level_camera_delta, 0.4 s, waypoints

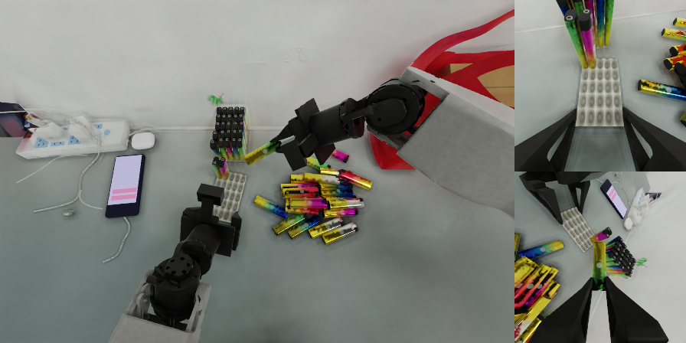R 40 402 251, -70 71 13, -46 -58 67, 21. L -86 518 143, 15 70 70, 98 1 -22, 69. Camera 532, -1 90 43, 100 1 0

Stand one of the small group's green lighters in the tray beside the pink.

R500494499564434488489 L500502498499500500496
